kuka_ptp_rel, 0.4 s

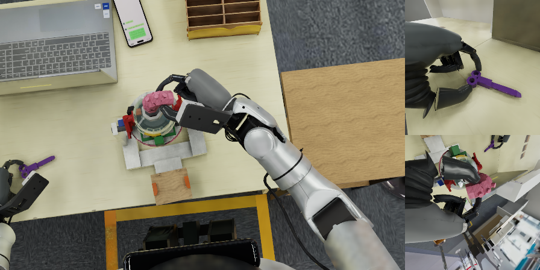R joints -28 -10 38 -88 12 13 4, 407 5 324, 1 96 -28, 100 0 5, 25, tips 67 96 114, 67 124 144, 46 91 76, 21 106 83, 1 113 79. L joints -8 18 -8 -39 -37 20 -23, 337 393 16, 30 -38 -87, -89 -44 -11, 28, tips 58 -113 93, 60 -152 127, 32 -104 59, 13 -114 66, -8 -116 61. Camera 140 -43 1233, 20 -2 -98, -12 -99 0

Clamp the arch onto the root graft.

R: GRIP(0.0)
L: PTP_REL {A1 -0.32, A2 -0.19, A3 0.04, A4 0.87, A5 0.17, A6 0.74, A7 -0.77}
L: GRIP(0.0)
L: SET_thumb({thumb_x -0.2, thumb_y -3.8, thumb_z -21.6})
L: SET_index({index_x 0.7, index_y -3.7, index_z 0.1})
